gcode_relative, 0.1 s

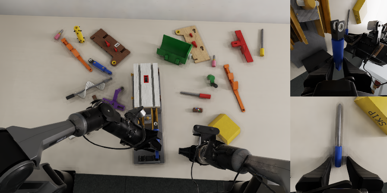R 118 -169 13, 11 -2 -99, -13 -99 1, 32. L 121 -7 112, -23 -68 -69, 1 -72 70, 19. Camera -3 12 840, 38 3 -93, 5 -100 -1

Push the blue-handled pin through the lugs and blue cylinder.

T1 G91 G1 X0.0 Y0.0 Z0.0 A0.0 B0.0 C0.0 S28.7
T2 G91 G1 X0.0 Y0.0 Z0.0 A0.0 B0.0 C0.0 S5.5
